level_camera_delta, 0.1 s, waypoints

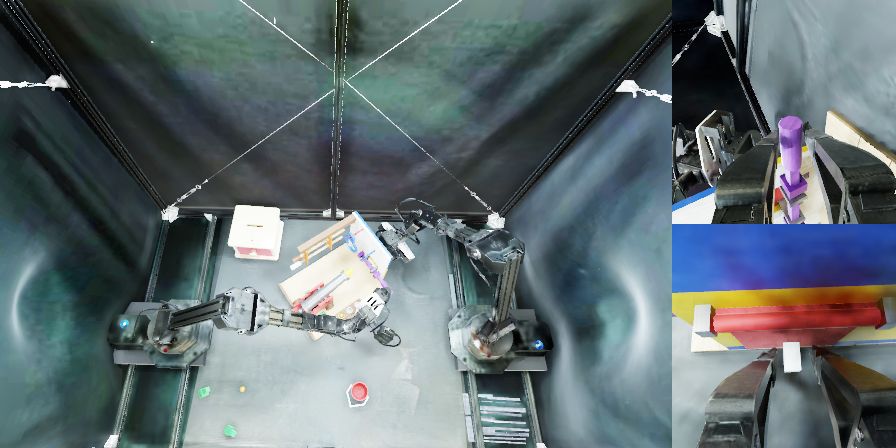R 169 1202 458, -61 69 -40, -55 0 84, 26. L 193 1180 342, 69 43 58, -35 90 -24, 18. Camera 1248, 2 90 44, 100 -2 0

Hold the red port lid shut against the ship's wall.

R498500498499499500501 L498500502500500500495
